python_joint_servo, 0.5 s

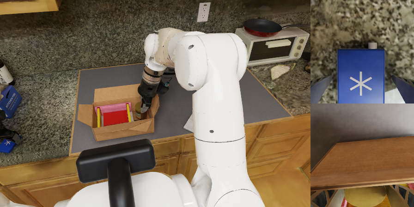R joints 53 -89 -85 -78 -76 -2 -62, 488 -88 135, 4 25 -97, -99 10 -2, 49. L joints -31 -48 83 -52 -94 37 -51, 500 496 17, 16 -6 -99, -33 -94 0, 81. Camera -118 -31 735, 71 -14 -69, -19 -98 0
right.servo_j([0.927, -1.560, -1.479, -1.367, -1.323, -0.043, -1.090])
right.gripper.move(0.049)
left.servo_j([-0.546, -0.836, 1.446, -0.901, -1.638, 0.654, -0.885])
left.gripper.move(0.081)

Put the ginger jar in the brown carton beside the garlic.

right.servo_j([0.912, -1.561, -1.479, -1.377, -1.323, -0.036, -1.068])
right.gripper.move(0.005)
left.gripper.move(0.082)
